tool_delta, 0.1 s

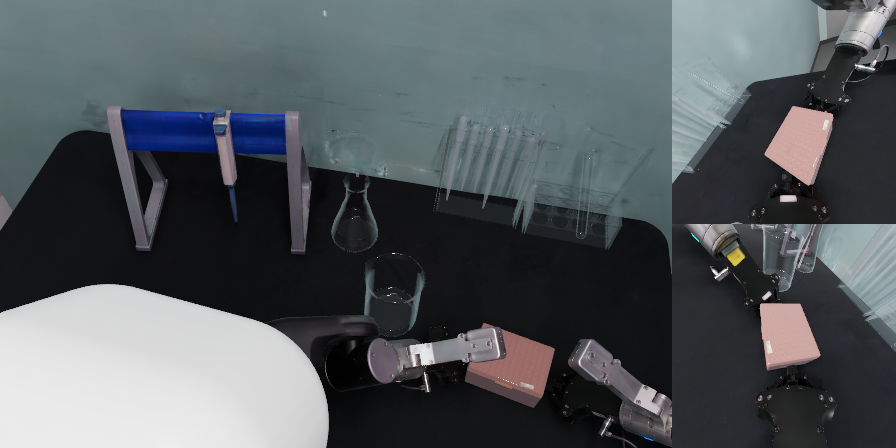R 336 964 434, -54 63 56, 58 -22 79, 0. L 206 965 488, 69 62 39, 16 38 -91, 0. Camera 983, 0 79 61, 100 0 0

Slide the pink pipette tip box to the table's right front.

R504508502501502498500 L510501504500501498500
